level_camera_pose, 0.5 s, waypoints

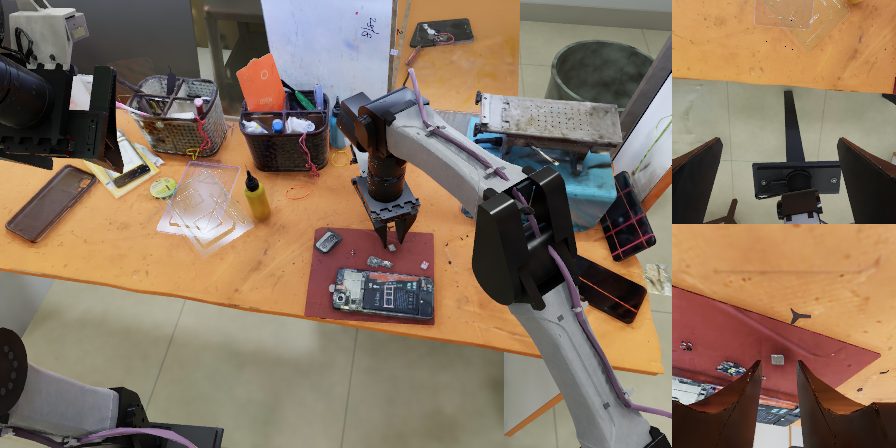R 64 689 435, 0 100 -1, 95 0 31, 26. L -319 406 376, 6 88 47, 99 -1 -11, 87. Camera 712, -4 83 56, 100 4 0
R516672359500600499595500531026 L420602344506588547599499489087

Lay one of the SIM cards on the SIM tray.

R516675358500600498595500531026
